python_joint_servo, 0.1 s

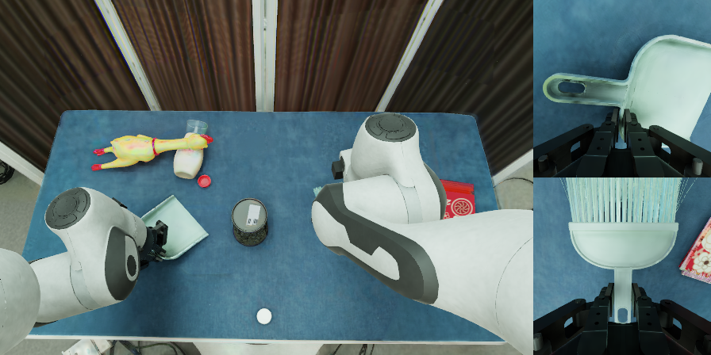R joints -36 9 42 -141 -9 134 -43, 419 -201 97, -22 -4 -98, 20 -98 0, 19. L joints 14 5 -17 -160 -20 164 -85, 365 231 37, -2 -12 -99, 84 -54 5, 6. Camera 221 -31 873, 38 3 -93, 4 -100 -1
right.servo_j([-0.624, 0.150, 0.733, -2.463, -0.165, 2.343, -0.744])
right.gripper.move(0.019)
left.servo_j([0.248, 0.095, -0.293, -2.799, -0.348, 2.863, -1.488])
left.gripper.move(0.006)

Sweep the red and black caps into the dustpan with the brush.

right.servo_j([-0.653, 0.061, 0.743, -2.539, -0.147, 2.340, -0.936])
right.gripper.move(0.000)
left.gripper.move(0.000)
